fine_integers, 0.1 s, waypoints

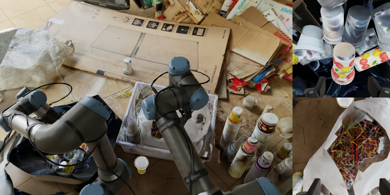R 378 -114 398, 5 -5 -100, 74 67 0, 88. L 319 413 152, -12 -64 -76, 96 -26 7, 68. Camera -342 -108 1419, 60 11 -79, 19 -98 0
37761,-11360,39805,12488,28138,-437,8754,31903,41313,15155,20591,15423,-6968,6774

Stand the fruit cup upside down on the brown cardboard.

37767,-11360,39813,12507,28125,-358,8744,30928,37897,10897,20659,15291,-6820,6810
